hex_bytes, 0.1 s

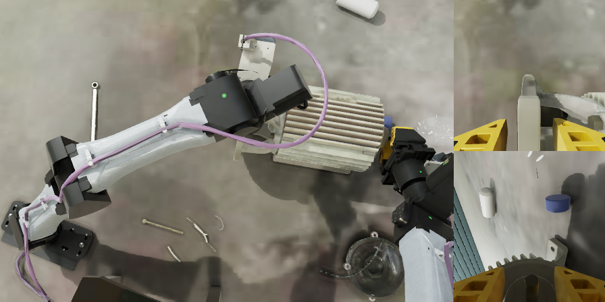R 351 762 162, -1 57 82, -10 82 -56, 34. L 47 682 259, 10 79 61, 99 -1 -16, 30. Camera 861, 0 98 18, 100 0 0

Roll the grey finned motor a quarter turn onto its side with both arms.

800800800800800800A3A800800800800800800AE5
